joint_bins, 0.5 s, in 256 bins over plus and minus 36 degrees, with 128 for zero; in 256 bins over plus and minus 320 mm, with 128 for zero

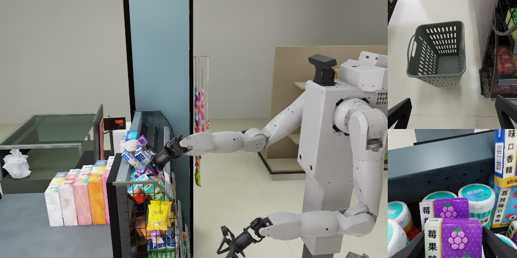R joints -58 11 24 42 -48 -39 -56, 904 18 133, 71 -22 -67, -29 -96 1, 56. L joints -5 8 -1 -96 0 39 1, 600 280 -161, 78 6 -62, -3 -99 -14, 89. Torso joints -63. Base. Camera 862 1423 846, -12 -93 -34, -99 12 0

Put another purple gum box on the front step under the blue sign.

128 128 129 128 128 128 128 116 128 128 128 128 128 128 128 253 128 128 128 128
